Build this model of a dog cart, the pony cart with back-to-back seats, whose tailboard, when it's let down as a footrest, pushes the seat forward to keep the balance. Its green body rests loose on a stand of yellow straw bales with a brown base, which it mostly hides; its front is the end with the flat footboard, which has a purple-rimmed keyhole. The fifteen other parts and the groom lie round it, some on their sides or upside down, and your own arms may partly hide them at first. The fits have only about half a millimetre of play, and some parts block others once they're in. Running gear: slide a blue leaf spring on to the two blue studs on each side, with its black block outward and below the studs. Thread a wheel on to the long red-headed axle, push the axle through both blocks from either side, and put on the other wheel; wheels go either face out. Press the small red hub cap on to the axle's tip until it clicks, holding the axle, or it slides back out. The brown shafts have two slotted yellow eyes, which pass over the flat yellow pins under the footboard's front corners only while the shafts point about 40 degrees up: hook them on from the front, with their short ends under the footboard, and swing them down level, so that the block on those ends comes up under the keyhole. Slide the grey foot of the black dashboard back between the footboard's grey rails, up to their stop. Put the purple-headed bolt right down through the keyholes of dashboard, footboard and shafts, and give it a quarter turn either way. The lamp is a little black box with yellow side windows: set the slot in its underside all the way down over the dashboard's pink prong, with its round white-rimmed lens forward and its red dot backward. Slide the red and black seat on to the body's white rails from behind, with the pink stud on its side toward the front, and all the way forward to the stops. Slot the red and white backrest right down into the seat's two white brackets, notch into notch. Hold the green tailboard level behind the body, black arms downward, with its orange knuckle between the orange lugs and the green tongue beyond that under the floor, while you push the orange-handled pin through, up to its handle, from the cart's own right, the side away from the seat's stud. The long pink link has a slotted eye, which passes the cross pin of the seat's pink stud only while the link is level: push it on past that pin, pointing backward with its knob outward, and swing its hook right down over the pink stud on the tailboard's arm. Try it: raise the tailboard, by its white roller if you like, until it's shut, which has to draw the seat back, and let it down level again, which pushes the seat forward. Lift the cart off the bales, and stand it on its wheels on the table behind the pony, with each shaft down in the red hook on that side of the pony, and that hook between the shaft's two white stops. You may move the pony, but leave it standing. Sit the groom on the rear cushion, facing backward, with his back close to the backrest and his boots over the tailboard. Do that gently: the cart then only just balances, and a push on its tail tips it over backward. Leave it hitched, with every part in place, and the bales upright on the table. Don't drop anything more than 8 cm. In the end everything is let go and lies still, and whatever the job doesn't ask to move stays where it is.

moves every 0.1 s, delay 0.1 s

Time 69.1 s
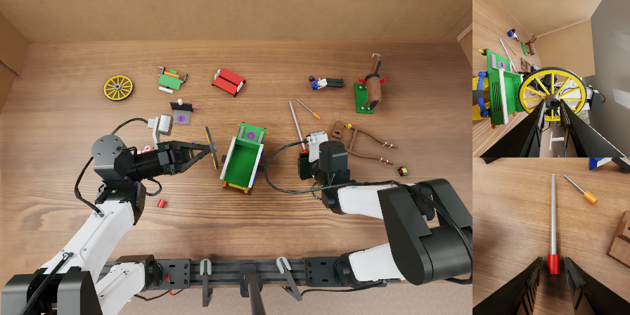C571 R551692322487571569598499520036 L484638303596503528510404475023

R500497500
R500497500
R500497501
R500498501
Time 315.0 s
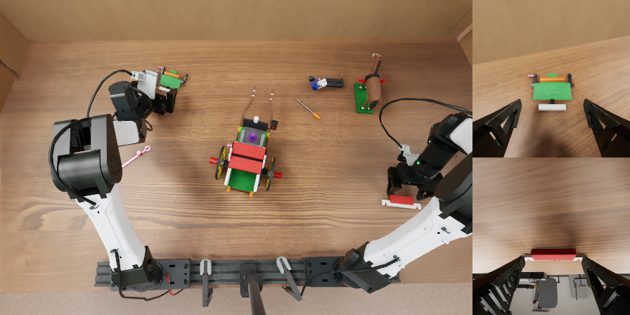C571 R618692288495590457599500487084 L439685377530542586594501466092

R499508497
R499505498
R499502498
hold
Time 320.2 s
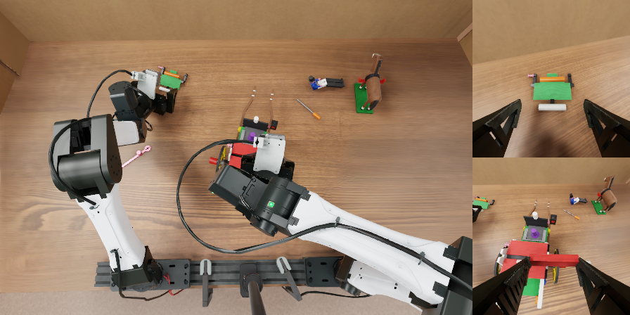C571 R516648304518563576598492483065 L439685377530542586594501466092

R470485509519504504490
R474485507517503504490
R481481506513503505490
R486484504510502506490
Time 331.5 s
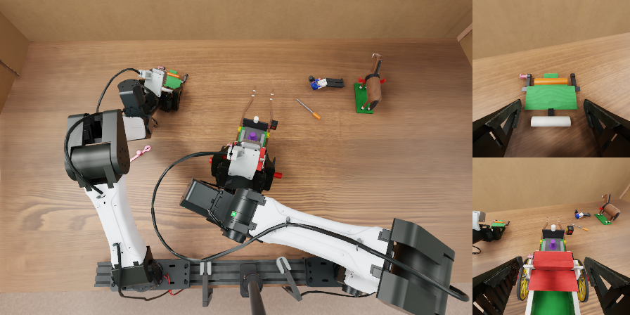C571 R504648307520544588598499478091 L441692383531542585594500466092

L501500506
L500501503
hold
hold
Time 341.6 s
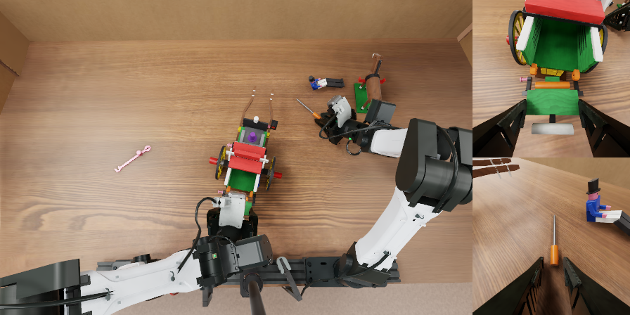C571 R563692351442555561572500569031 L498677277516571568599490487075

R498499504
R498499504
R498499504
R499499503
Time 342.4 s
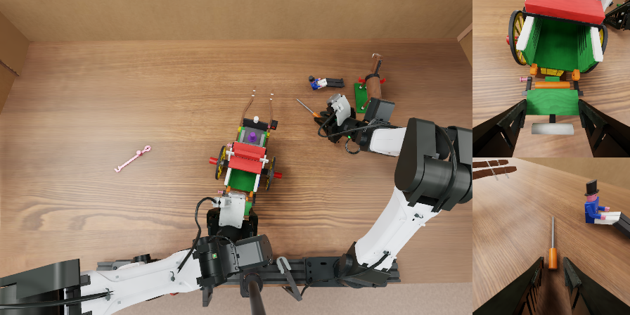C571 R563692352443555561573500568031 L498677277516571568599490487075

hold
R499500499500499500469
R500500499500499500469
R499500499500499500490
R499500499500499500490
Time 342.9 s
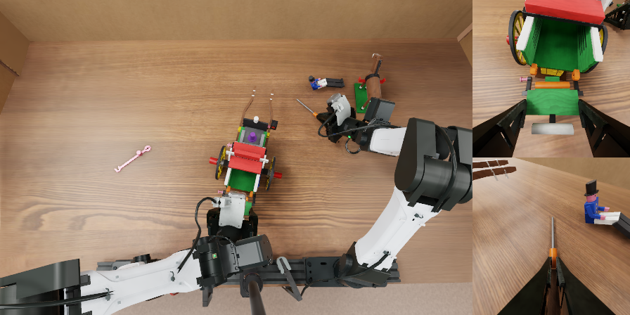C571 R563692352443555561573500568010 L498677277516571568599490487075

R499500499500499500490
hold
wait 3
R500489499
R500477499
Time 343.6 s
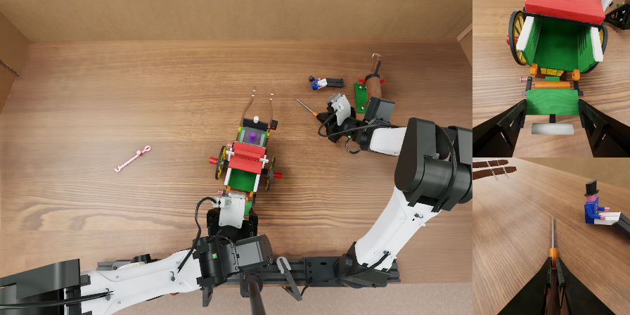C571 R563691352443555561573500568010 L498677277516571568599490487075

R500460493500499500490
R500444488501499500490
R496436477503495501490
R491438465503491503490
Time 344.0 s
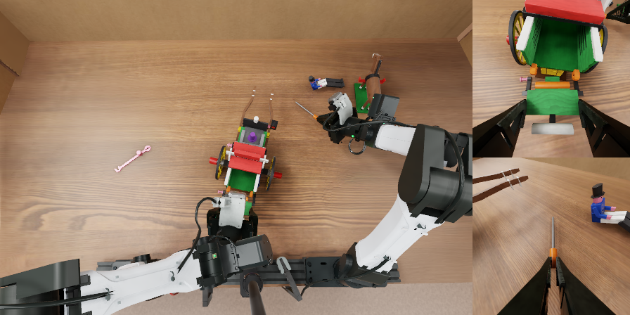C571 R561684347440559554571509569010 L498677277516571568599490487075

R488455459502489505490
R490470457501489506490
R491481454499490506490
R495486468501493504490
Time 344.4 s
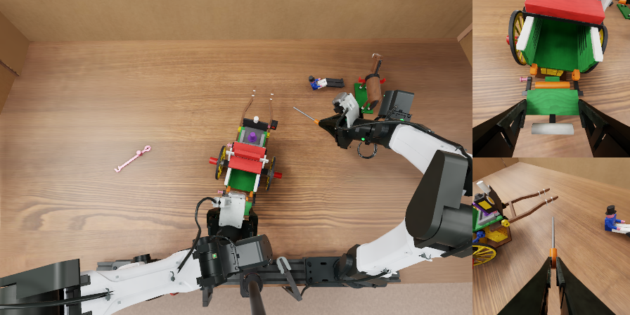C571 R558672336433558545564515575010 L498677277516571568599490487075

R495486469503493504490
R494488463501492505490
R493489455499491506490
R496489470503493504490
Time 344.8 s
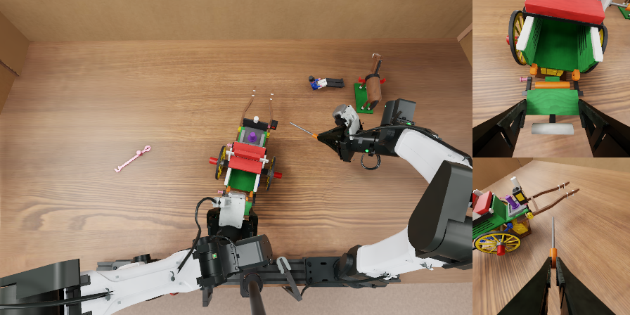C571 R555670325426558535557524579010 L498677277516571568599490487075

R496490470504493504490
R495492463502492505490
R493494455500491506490
R496495469504493504490
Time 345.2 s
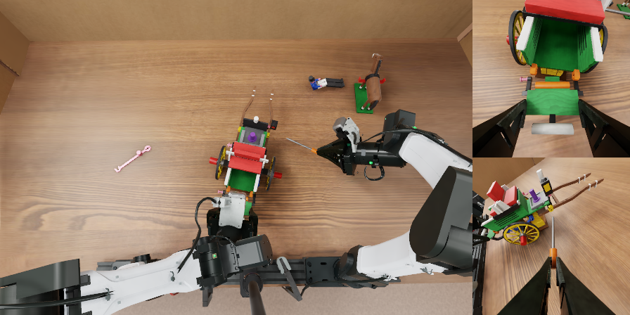C571 R553669311420555523547534581010 L498677277516571568599490487075

R496496470505493504490
R495497464502493505490
R493500456500492506490
R496500470503494504490
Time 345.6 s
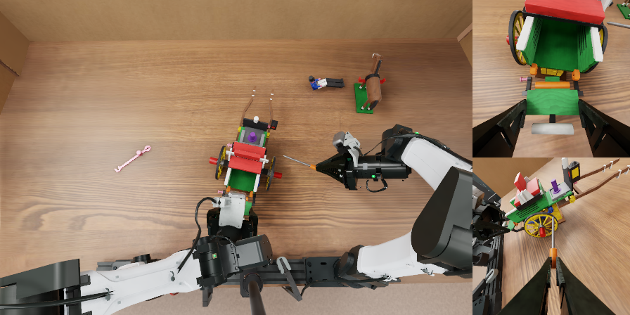C571 R551668302416552515539540583010 L498677277516571568599490487075

R495502470503494504490
R492505464500493504490
R489508454497492505490
R493507467499494503490
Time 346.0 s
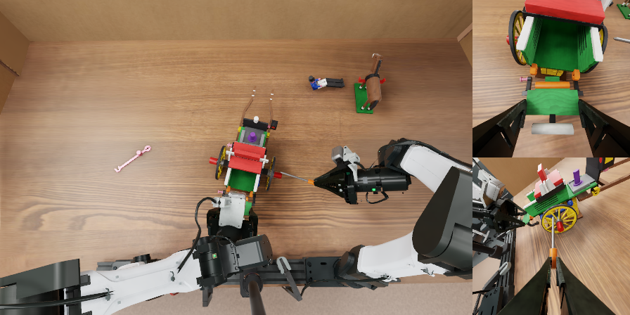C571 R549668290412547505529544585010 L498677277516571568599490487075

R486508473499494502490
R480508477498495502490
R475507475496495503490
R476504479496497503490
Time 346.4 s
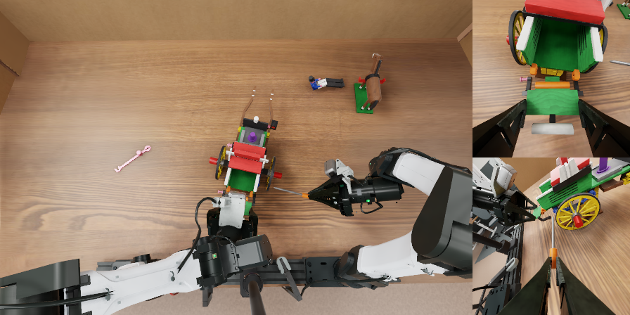C571 R544671282411545498521546586010 L498677277516571568599490487075

R483500486497500503490
R485497492497502502490
R486497496498503502490
R486496496497503502490
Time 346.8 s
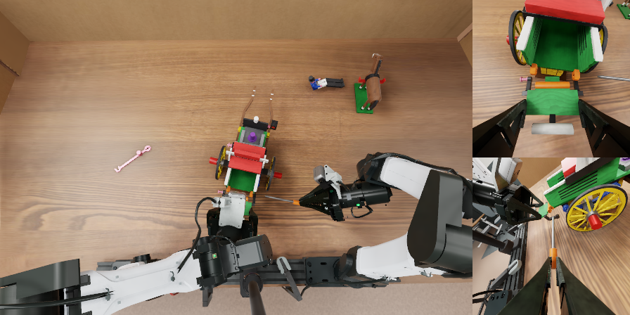C571 R539673279411544493517547587010 L498677277516571568599490487075

R487496495496504502490
R488496495496503502490
R488496495496503502490
R488496496497503503490
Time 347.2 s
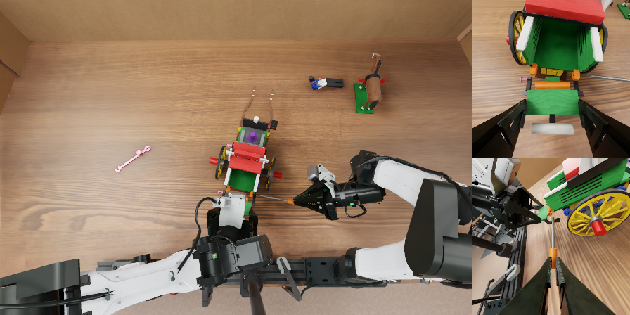C571 R536673280411545493517547587010 L498677277516571568599490487075

R491496495497503503490
R494496494497503503490
R496497494497503502490
R497497494498503502490
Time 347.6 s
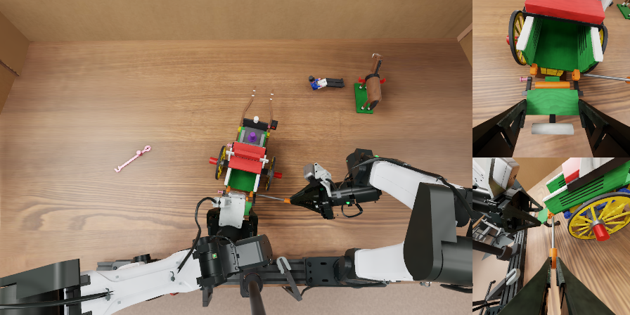C571 R534672280410544493517548586010 L498677277516571568599490487075

R497497494499502502490
R497497494
R498498496
R499499498
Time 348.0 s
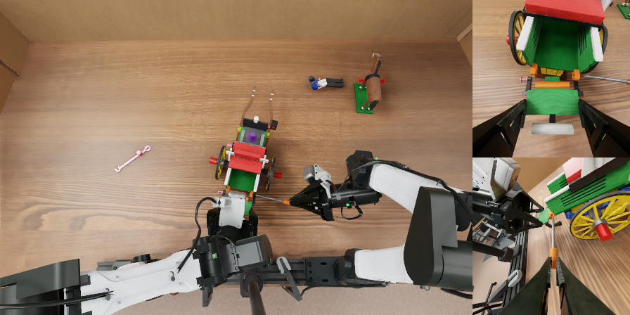C571 R533672279410543494518549585010 L498677277516571568599490487075

hold
hold
hold
hold
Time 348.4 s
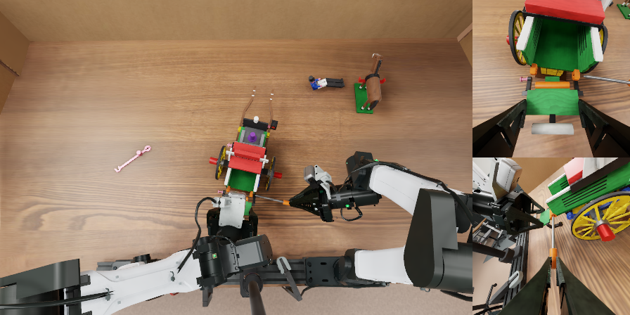C571 R533672279409542495518550585010 L498677277516571568599490487075

L500500499
L500499500
L500498501
L501497502
L501497502
L501498501
L502497501
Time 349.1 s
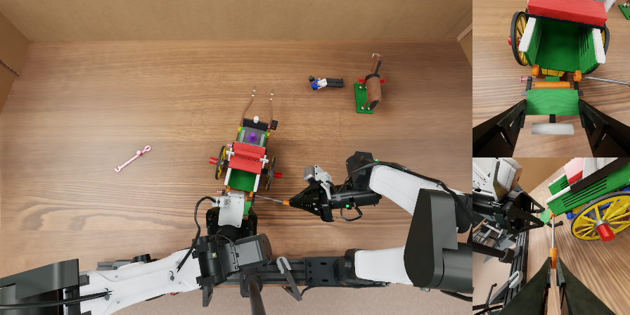C571 R533672279409542495518550585010 L498677277515571568599490488075

L502498500
L502498500
L503498500
L503498500
L503498500
L503498500
L502498500
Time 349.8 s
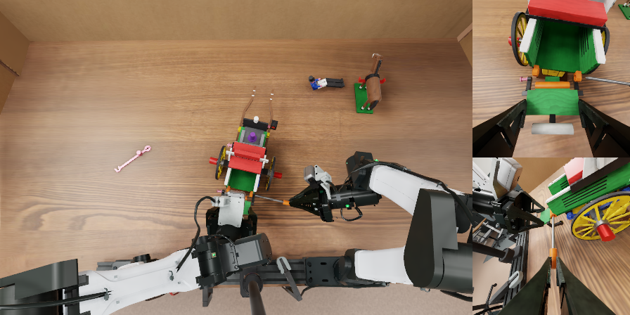C571 R533672279409542495518550585010 L497677277515571568599491488075

L502498500
L502499500
hold
hold
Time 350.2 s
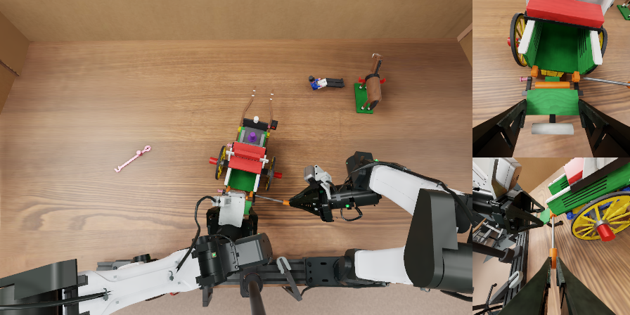C571 R533672279409542495518550585010 L498676277516571568599490488075

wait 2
L500499501
L500499501
L501498502
L500498502
L500498502
L500499502
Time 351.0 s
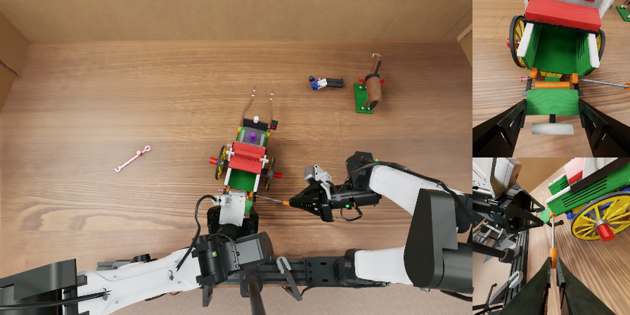C571 R533672279409542495518550585010 L498676278516571568599490488075

L500498502
L500498502
L501498501500502501490
L502498500
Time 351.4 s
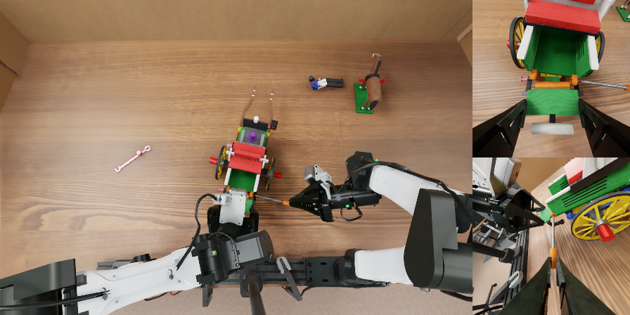C571 R533672279409542495518550585010 L499676278516571568599490487075

L502498500501503502490
L500498501501504503490
L500498502502505505490
L500498502502506506490
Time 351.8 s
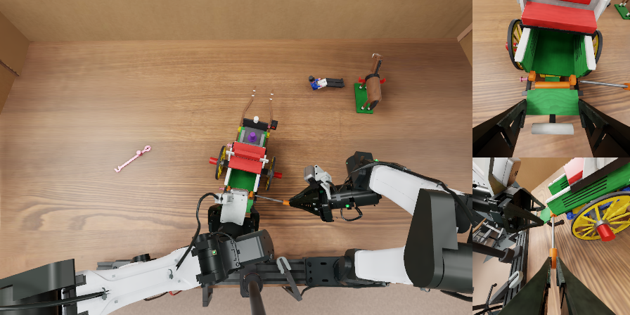C571 R533672279409542495518550585010 L499675278516571568599493485075

L500498502502506506490
L500497502502506506490
L500497502501505504490
L500496502501503502490
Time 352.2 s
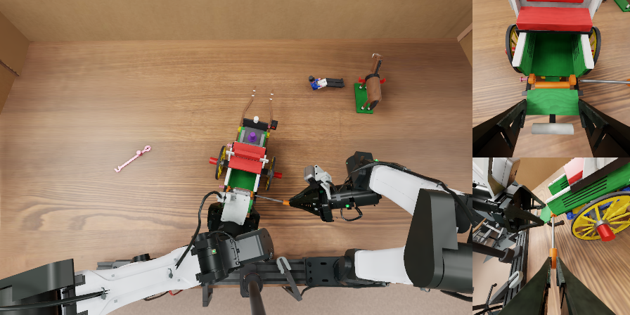C571 R533672279409542495518550585010 L499675279516571568598499479075

L501496502
L501496503
L501496503
L501496503
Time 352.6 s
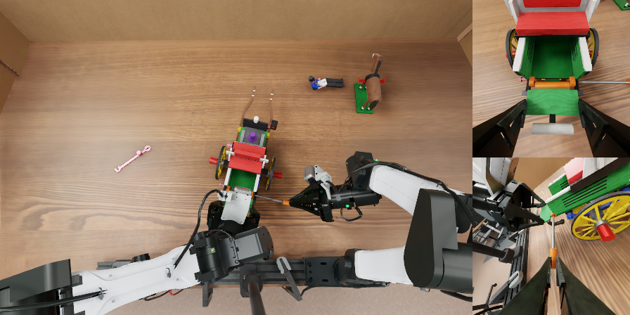C571 R533672279409542495518550585010 L499674280516571568597500477075

L500497501
L500498501
hold
hold
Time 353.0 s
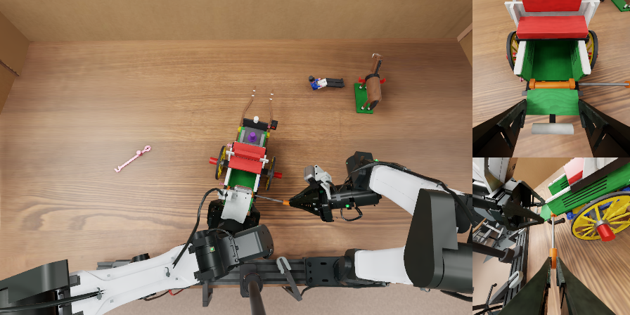C571 R533672279409542495518550585010 L499674280516571568597500477075

hold
R500500499500500499490
R500500499500500498490
R499500499
R497500500
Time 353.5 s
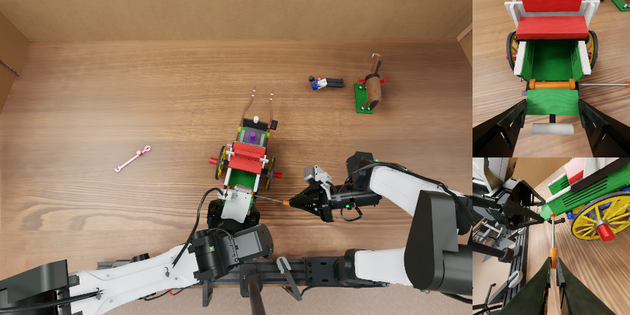C571 R533672279410543495518548586010 L499673280516571568597500477075

R496500499
R497499499
R498499499
hold
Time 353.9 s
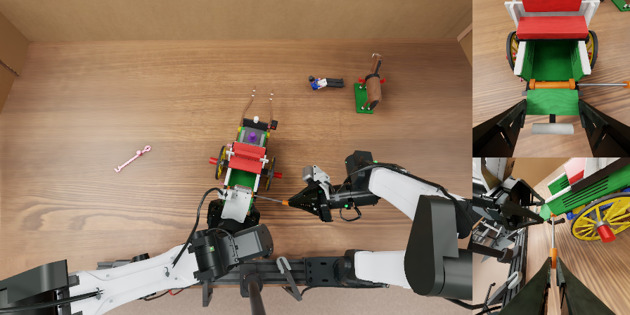C571 R532672279410544495519548586010 L499673280516571568597500477075

hold
hold
hold
hold
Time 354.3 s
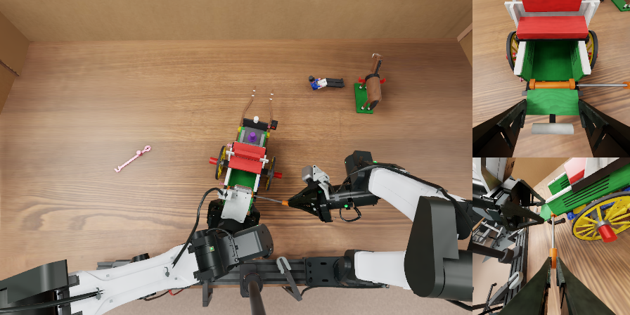C571 R532672278410544495519549585010 L499673280516571568597500477075

hold
hold
R502500501
R505500501
R503501501
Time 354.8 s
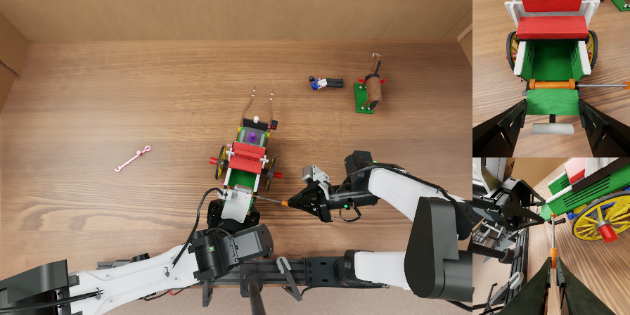C571 R532672278410544494519550585010 L499673280516571568597500477075

R500501502
R500501503
R499501503
hold
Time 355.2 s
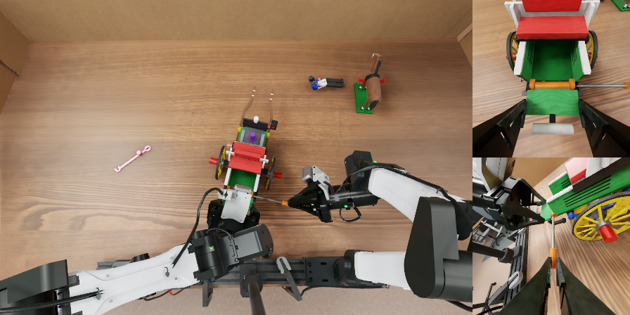C571 R532672278410544494518549585010 L499673280516571568597500477075

hold
hold
hold
hold
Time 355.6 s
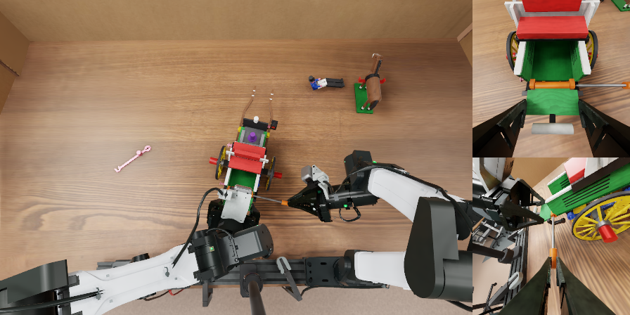C571 R532672278410544494519549585010 L499673280516571568597500477075

R498500501
R498500501
R497499501
R497499500
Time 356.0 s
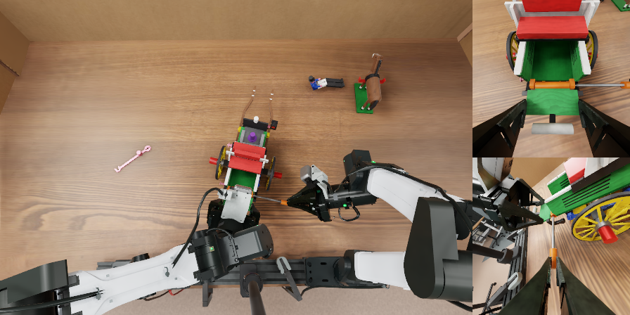C571 R532672279410544494519549585010 L499673280516571568597500477075

R497499501
R497498501
R496498501
R495498501
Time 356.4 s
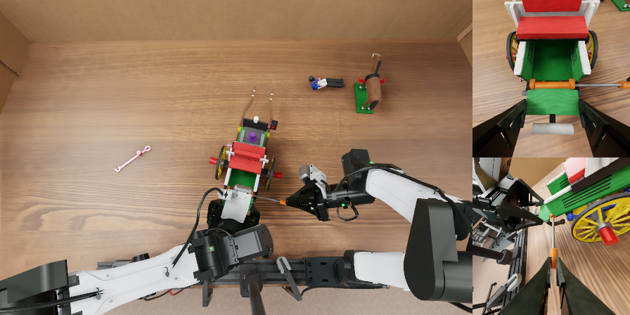C571 R531672279411544494519549585010 L499673280516571568597500477075

R494498500
R494499500
R494499500
R496499500
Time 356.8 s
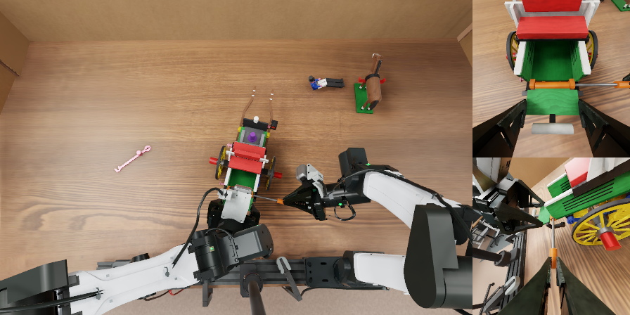C571 R529672279411544495518548586010 L499673280516571568597500477075

R498499499
hold
hold
hold
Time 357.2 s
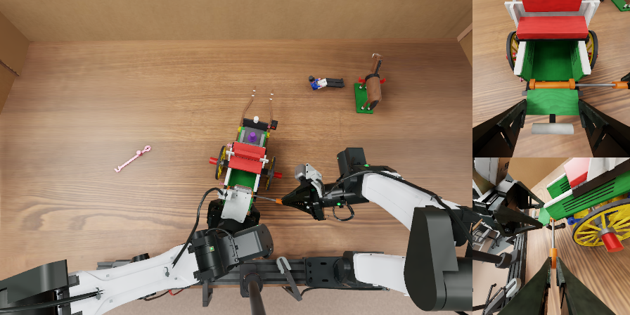C571 R528672280410544495519549585010 L499673280516571568597500477075

R497498500 L500499500
R495498501499501501490 L500498501499500500490
R493497502 L501498500
R492497502 L502498500
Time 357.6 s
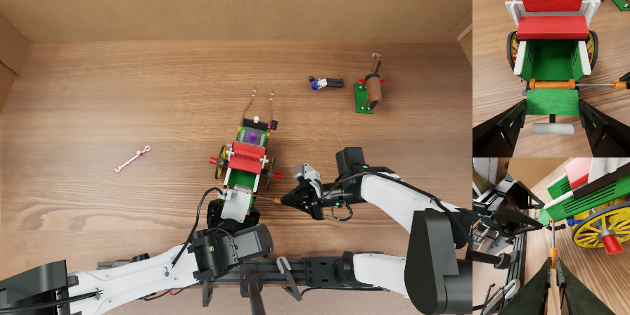C571 R527672280410544495519548586010 L498673280516572568597500477075

R491497502498501501490 L503498500
R489497502 L504499499
R488497503497501502490 L504499499
R488497503496501501490 L503499500
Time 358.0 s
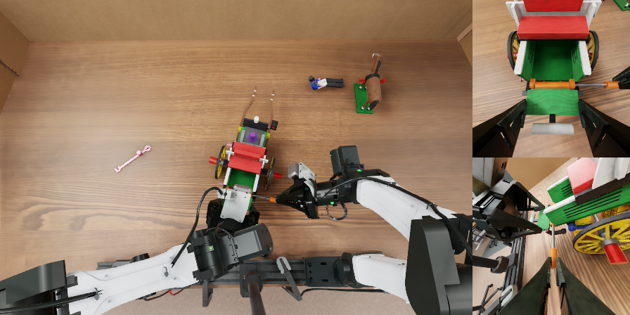C571 R524672280410544495518547586010 L498673280516572568597500477075

R488498502496502501490 L503499500
R488498502496502501490 L503499500
R489498502495502501490 L502500500
R490499502495502500490
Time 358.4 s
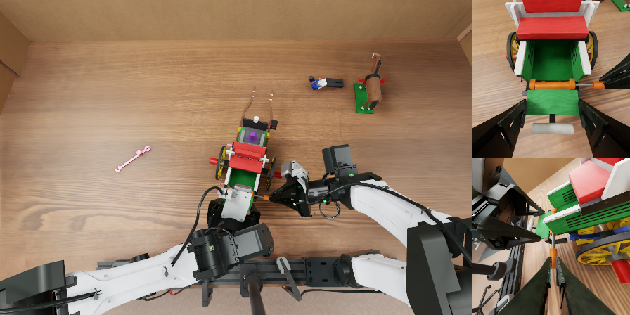C571 R519671282410543495517546587010 L499673280516572568597500477075

R491499502496502500490 L501501499499501499490
R492499501496501500490 L502501499
R493499501497501500490 L502501499
R493499502 L503500499
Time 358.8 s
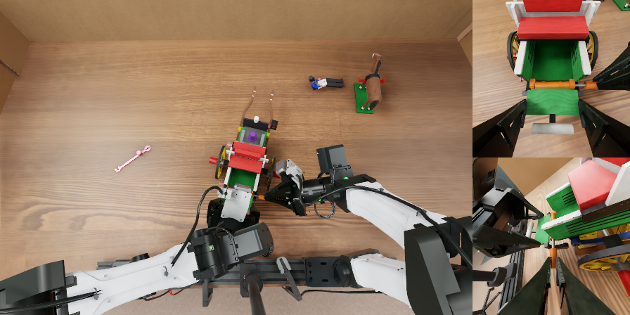C571 R517672282410543495519549585010 L498673280516572567597500477075

R493498502 L504500498
R493498502 L504500498
R494498502 L504500498
R494498502 L504500499
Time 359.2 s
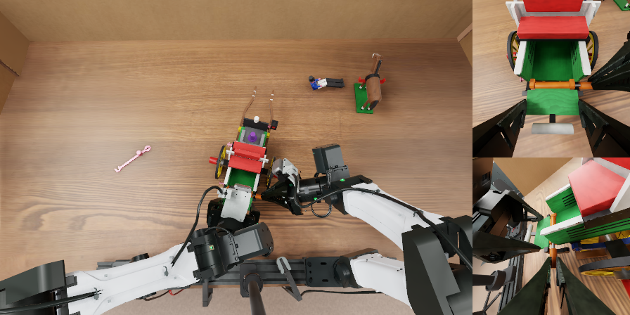C571 R515672283410543495519549585010 L498673280516572567597500477075

R494498502 L504499498
R494498502 L504499498
R496498501 L504500498
R496499501 L503500498
